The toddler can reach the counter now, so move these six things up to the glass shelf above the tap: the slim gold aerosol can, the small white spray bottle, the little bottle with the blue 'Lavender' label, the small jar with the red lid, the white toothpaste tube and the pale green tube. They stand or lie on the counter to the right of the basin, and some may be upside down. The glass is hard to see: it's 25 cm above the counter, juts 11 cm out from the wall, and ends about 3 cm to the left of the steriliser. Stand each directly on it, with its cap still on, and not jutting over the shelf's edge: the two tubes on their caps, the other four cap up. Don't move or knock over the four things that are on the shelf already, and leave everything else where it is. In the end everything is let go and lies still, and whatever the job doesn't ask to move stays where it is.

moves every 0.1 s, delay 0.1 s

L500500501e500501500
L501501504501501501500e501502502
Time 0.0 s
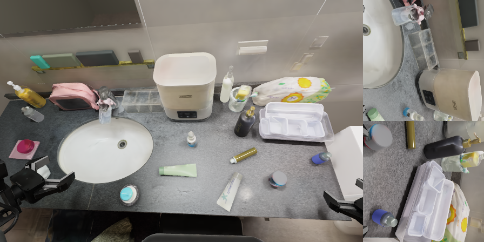C562 R610659272476560576595500531107e572641164 L397629283536558573590499456107e399636181

L502502508502502502500e503504503
L505504512503504502500e504507505
L507506515504505502500e506509507
L510508518505507503500e508511509
L514509521506508504500e509512510
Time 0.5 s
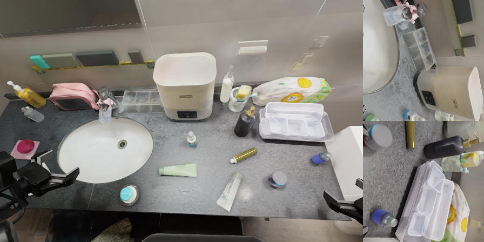C562 R610659272476560576595500531107e572641164 L398631288537556574587506451107e401639184

L519511523506510505500e509513512
L524513525506511506500e510514515
L531515526506513507500e512515516
L538516527507515508500e513515518
L545518527507517510500e514515519
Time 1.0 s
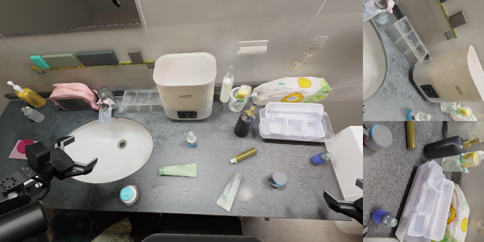C562 R610659272476560576595500531107e572641164 L410637301545553572574524437107e406646191

L553519525507519511500e516515520
L562519522507521512500e517515521
L569519518508523514500e518514522
L576519514509525515500e519513523
L581519509509526516500e519512523
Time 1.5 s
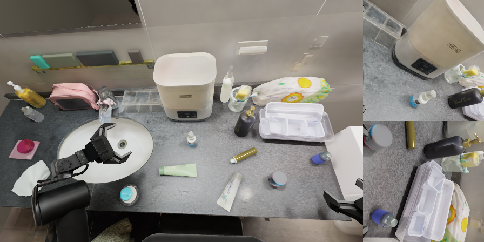C562 R610659272476560576595500531107e572641164 L443648312557556560533551421107e416653202

L586519502509528518500e519510524
L589518494510530519500e520509524
L589517487512531520500e521508523
L586518481513532521500e521506522
L582519475514532522500e520505522
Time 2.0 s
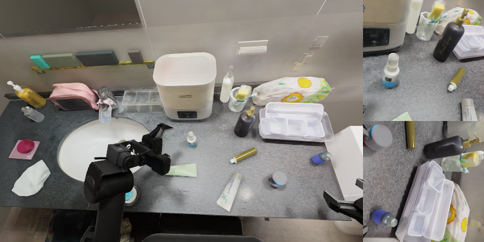C562 R610659272476560576595500531107e572641164 L481657308561566544476568430107e425657211

L576519470515531522500e520504520
L569519466515531522500e519502519
L561519464516531523500e518501519
L552518464517529523500e517501518
L544517465517528522500e516500516
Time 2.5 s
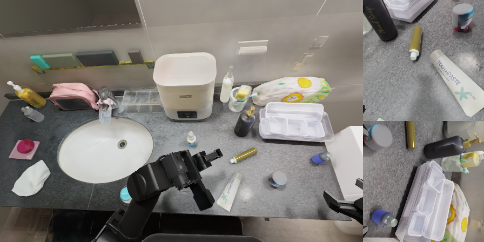C562 R610659272476560576595500531107e572641164 L515667292550579535422559480107e435659221

L537517468517526520500e515499514
L530516472517524519500e513499513
L523514475516522518500e512499511
L517512479516519517500e510499510
L513510483514516515500e508498509
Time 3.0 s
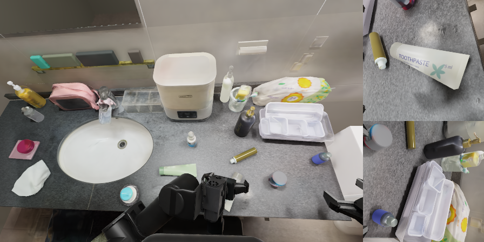C562 R610659272476560576595500531107e572641164 L530675277537583542408525531107e442659227

L510508486512514512500e507499507
L507506490510511509500e506499505
L505504493507508507500e504499504
L503502496504505504500e503499503
Le501500502
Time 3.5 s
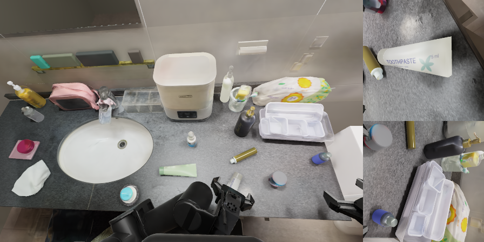C562 R610659272476560576595500531107e572641164 L534679272532580550414502552107e445658230

hold
hold
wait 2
L503512503e499500501
L509536508499499500500e497500502
L510553513e495499504
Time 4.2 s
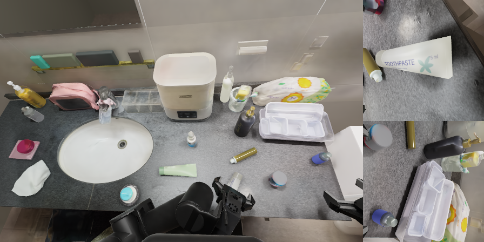C562 R610659272476560576595500531107e572641164 L536683272533580551415501552107e445658230

L505545511500501502500e496499504
L500521505e498500502
L500504501
hold
hold
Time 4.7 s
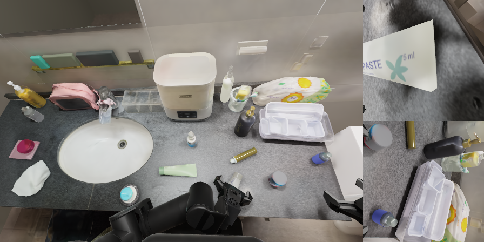C562 R610659272476560576595500531107e572641164 L538696276532580550415500553107e443658231

hold
L501500500500499499460
L500500500500499499460
L500501499500500500460
L500501499500500500460
L500500499500500500460
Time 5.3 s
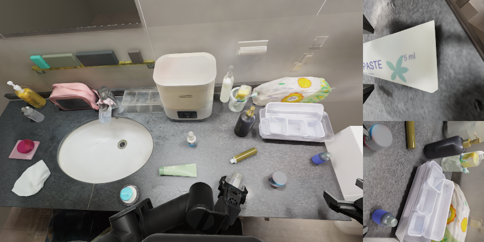C562 R610659272476560576595500531107e572641164 L538696276532580551415500552056e443658231

L500500500500500500460
L500500500500500500460
L500500500500500500460
L500500500500500500460
L496485501500499499490
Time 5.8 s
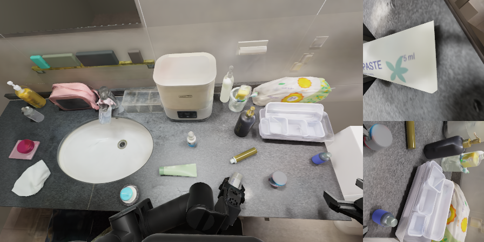C562 R610659272476560576595500531107e572641164 L538696276532580551415500552042e443658231

L492471502500498499490
L476465508500493495490
L460466512500488492490e464498498
L450469514499486492490e456496497
L451469515500487492490
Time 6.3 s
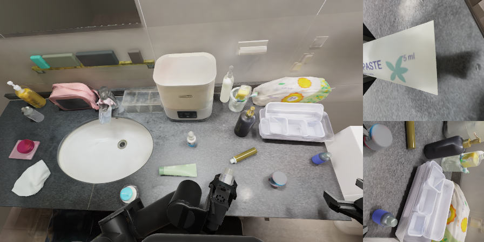C562 R610659272476560576595500531107e572641164 L526683279531579553409508542042e435657229

L452468514500486491490
L451469513499486491490
L451469513499486491490
L450469514500486492490
L450468514500486492490
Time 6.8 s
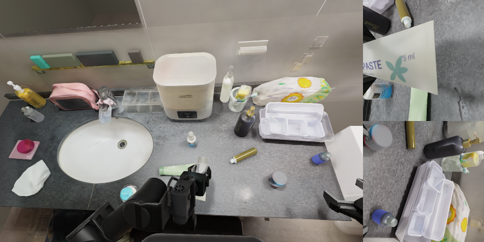C562 R610659272476560576595500531107e572641164 L501667286530575559405523519042e416654224

L450468514499486492490
L450469514499486492490
L449469514500486492490
L456473512500488494490
L463477510500490496490
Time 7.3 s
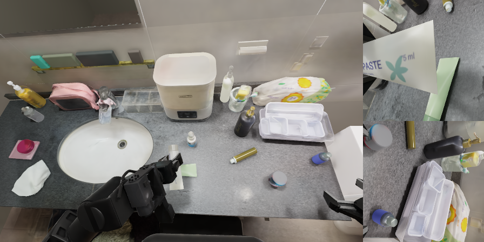C562 R610659272476560576595500531107e572641164 L477652293526573563407538495042e400646218

L480487506501494497490
L493496503
hold
hold
hold
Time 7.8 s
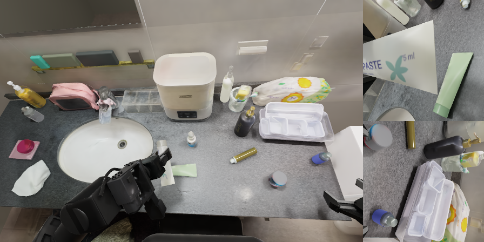C562 R610659272476560576595500531107e572641164 L470647295524572565409541489042e396643216

L499498503e500500503
L498497511499498497490e500500506
L496496523499495492490e501501511
L493492536500492488490e502501514
L488488547500489485490e502500520
L483482558500486482490e503500525
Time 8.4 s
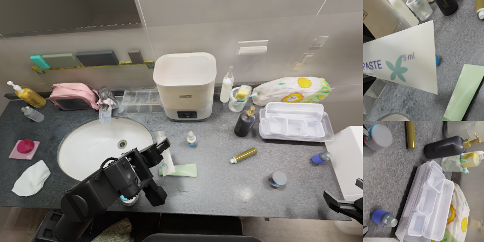C562 R610659272476560576595500531107e572641164 L468645306529569566417552481042e396643220

L475475568501484478490e504499529
L466466576503482475490e504497531
L453458581504479472490e504494533
L440450583506477469490e504492535
L426445582508474467490e504489536
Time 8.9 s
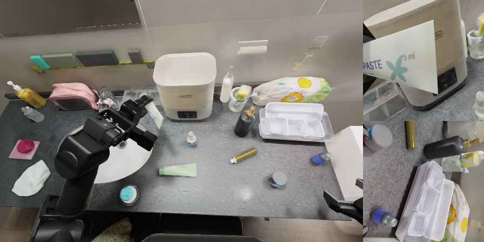C562 R610659272476560576595500531107e572641164 L449627347534550580465586461042e399641236

L412444577509472465490e504487537
L401445569509471464490e505484537
L392450559509470463490e505480538
L389459547508470463490e504478536
L388473535507470462490e504476534
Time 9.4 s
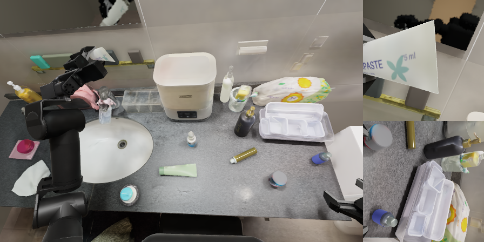C562 R610659272476560576595500531107e572641164 L405604380513523596538589474042e401634252

L395486524506471463490e504474532
L405502514503473464490e504473529
L420514508501475466490e504472527
L437523503499478468490e504472524
L456529501497482469490e504472521
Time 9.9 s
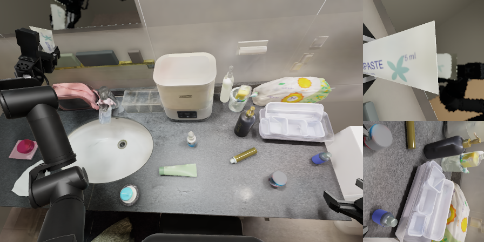C562 R610659272476560576595500531107e572641164 L356606390476523594588546511042e404622267

L471531499496485472490e503473518
L485529499495488476490e503476515
L495526499495491480490e502479512
L501520499496494484490e502483509
L503514499497496488490e501488506
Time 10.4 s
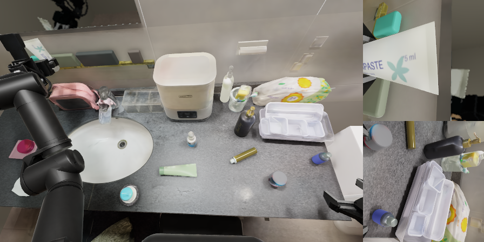C562 R610659272476560576595500531107e572641164 L346622389469545584595507531042e406610274

L504507501499498493490e501493503
L502501501e500497501
hold
hold
hold
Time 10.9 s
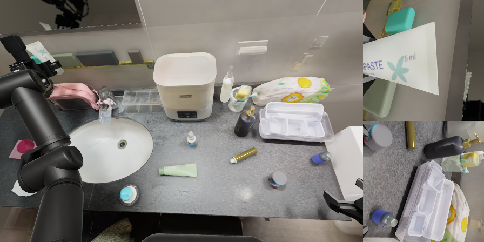C562 R610659272476560576595500531107e572641164 L347625389471549582594500533042e406608276

hold
L500500500
L500501500
L500502500
L500503500
L500502501
L500502501
L500503501
L501503500
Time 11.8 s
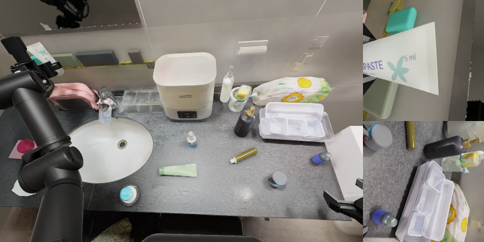C562 R610659272476560576595500531107e572641164 L346626389471549582594500533042e406608276

L501503500
L501503500
L500503501
L500503501
L501503500
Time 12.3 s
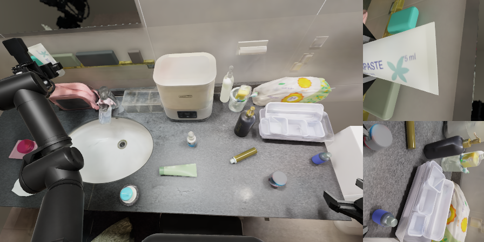C562 R610659272476560576595500531107e572641164 L346628389471549582594500533042e406609275

L501502500
L501502501
L501502501
L501503501
L501504500
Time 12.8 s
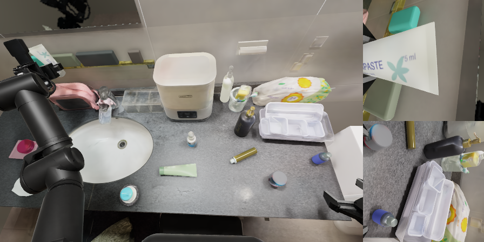C562 R610659272476560576595500531107e572641164 L346629389471549582594500533042e406609275

L501505500
L501506500
L500500500
hold
hold
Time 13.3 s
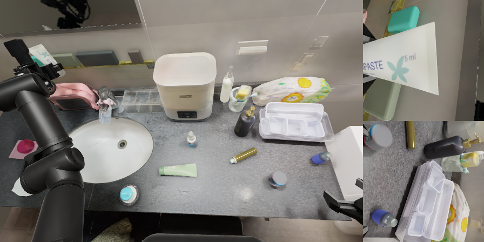C562 R610659272476560576595500531107e572641164 L346629389471549582594500533042e406610275

hold
hold
L500501500500500500531
L500501500501500500531
L500500500501500500528
L500500500500500500511
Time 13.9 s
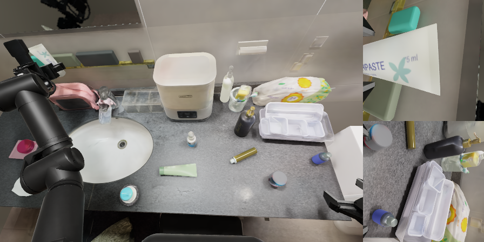C562 R610659272476560576595500531107e572641164 L346629389471549582594500533066e406610275

L504492492
L507485483
L510478474
L512476468
L510477471
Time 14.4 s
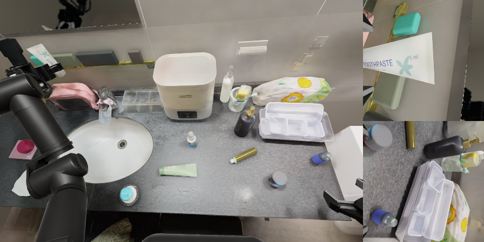C562 R610659272476560576595500531107e572641164 L350622381472550582594499533072e406615272

L507481475
L503490486
L499496495
hold
hold
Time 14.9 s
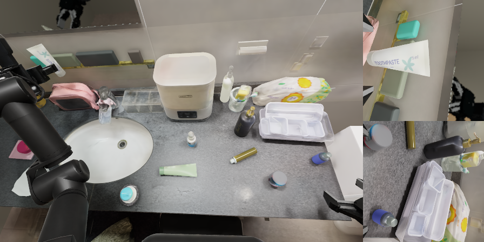C562 R610659272476560576595500531107e572641164 L352616373471549582594499533072e405620268

hold
L501501500501502502500e498504496
L507503503503509505500e492510487
L518507504504519508500e485516475
L531513500503527510500e479518466
L545521494501533511500e476517460
L555528486498535511500e477513458
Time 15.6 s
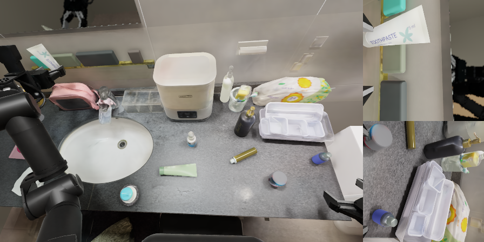C562 R610659272476560576595500531107e572641164 L363618374495541591600509501072e399626259

L557533479496534510500e479508461
L550530477495528507500e483504468
L532522482496517504500e490501480
L512510492498507502500e496501491
L503503498
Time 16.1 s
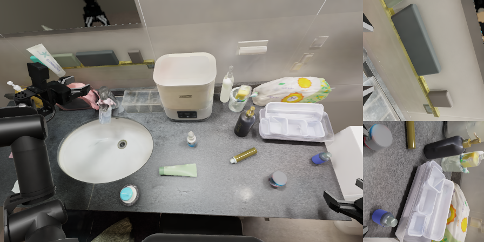C562 R610659272476560576595500531107e572641164 L385630365532546583587519455072e390629244

hold
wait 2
L512509500500503501500e502504498
L547535498497513501500e507511495
L593568490494525500500e514521490
L630592471492534498500e520528484
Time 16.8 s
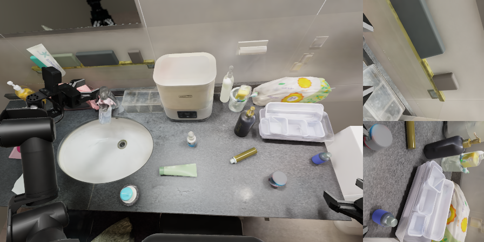C562 R610659272476560576595500531107e572641164 L399639364542549577580520444072e391632242

L585561475494522498500e513518488
L592561459494523495500e514518484
L623565434496532491500e519523478
L591554445494523493500e515518483
L575538443495519493500e513514484
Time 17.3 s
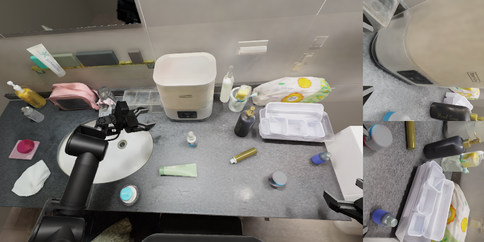C562 R610659272476560576595500531107e572641164 L453673341576549542544508410072e399643234

L579528436497521490500e513513482
L568526441495517490500e513512484
L525510475498507496500e505505493
L505501495
hold
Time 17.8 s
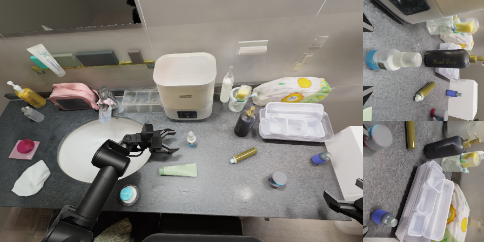C562 R610659272476560576595500531107e572641164 L478683319589542519521500402072e406648229

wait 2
L517509506e512506506
L551526514e534514519
L564527512e540514522
L538512504e522507512
L508502502
